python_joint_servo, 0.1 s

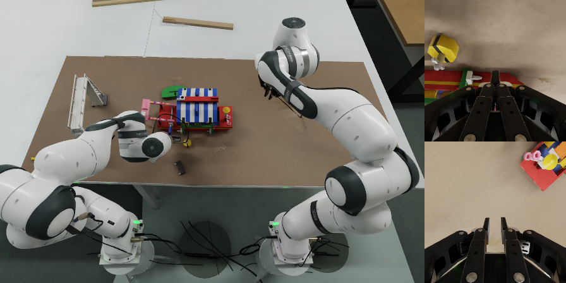R joints 27 -13 -11 -114 -2 100 -118, 468 -254 279, 0 0 -100, 71 71 0, 20. L joints -27 -23 -3 -165 63 165 91, 372 180 63, 54 -2 -84, -3 100 -4, 0. Camera -189 -7 1126, 46 -1 -89, 0 -100 2
right.servo_j([0.470, -0.220, -0.196, -1.985, -0.043, 1.748, -2.058])
right.gripper.move(0.020)
left.servo_j([-0.478, -0.400, -0.055, -2.888, 1.094, 2.874, 1.588])
left.gripper.move(0.000)

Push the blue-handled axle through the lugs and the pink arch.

right.gripper.move(0.019)
left.servo_j([-0.463, -0.365, -0.048, -2.857, 1.111, 2.891, 1.589])
